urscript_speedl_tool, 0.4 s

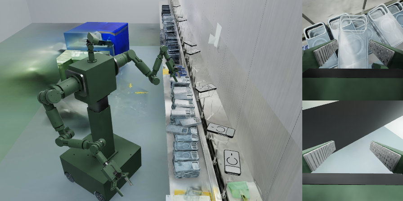R -150 1322 993, 62 66 -42, -56 0 -83, 85. L 266 1106 2105, 46 86 -21, -41 -1 -91, 80. Base. Head 59 28. Camera 1293, 0 54 84, 100 0 0

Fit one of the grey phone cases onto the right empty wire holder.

speedl(in_tool([0.000, 0.000, 0.000, 0.00, 0.00, 0.00]), a=5) # right
rq_move(0) # right
speedl(in_tool([0.011, 0.002, -0.021, 0.00, -0.01, 0.01]), a=5) # left
rq_move(31) # left
set_base([0.000, 0.000, 0.000])
set_head([0.00, 0.00])
